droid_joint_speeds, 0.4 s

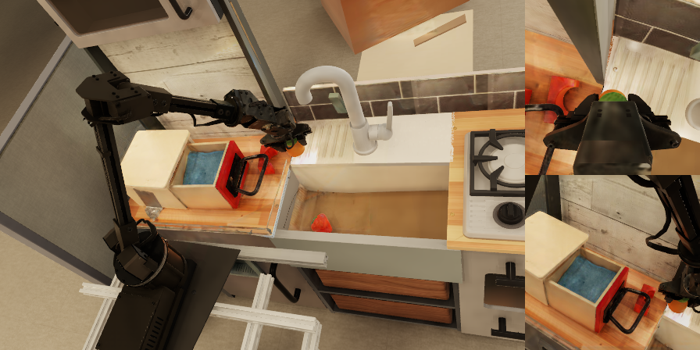R joints -32 29 24 42 27 -88, 323 -157 188, 38 9 -92, 33 -94 4, 35. Camera -187 -506 838, 49 45 -75, 27 -89 -36

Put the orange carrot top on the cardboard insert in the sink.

[0.01, -0.37, 0.15, -0.22, 0.17, 0.26, 0.57]
